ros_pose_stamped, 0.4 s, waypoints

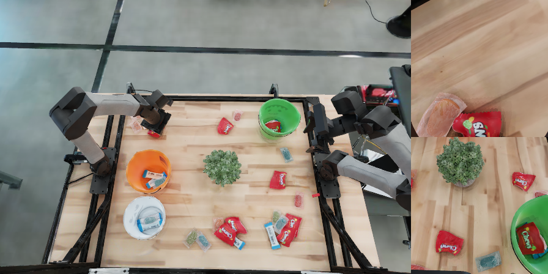R 65 -330 208, 2 67 -74, 100 -2 1, 74. L 187 267 13, 22 -12 -97, -46 -89 0, 51. Camera -305 24 1045, 41 1 -91, 2 -100 -1
right_pose: {position: {x: 0.0648, y: -0.3301, z: 0.2075}, orientation: {x: -0.664, y: -0.654, z: -0.259, w: 0.251}}
right_gripper: {position: 0.0737}
left_pose: {position: {x: 0.1869, y: 0.2666, z: 0.0131}, orientation: {x: 0.964, y: -0.234, z: 0.123, w: 0.030}}
left_gripper: {position: 0.0505}

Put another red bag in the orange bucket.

right_pose: {position: {x: 0.0649, y: -0.3300, z: 0.2077}, orientation: {x: -0.664, y: -0.654, z: -0.260, w: 0.251}}
left_pose: {position: {x: 0.1838, y: 0.2689, z: 0.0052}, orientation: {x: 0.964, y: -0.238, z: 0.114, w: 0.023}}
left_gripper: {position: 0.0398}
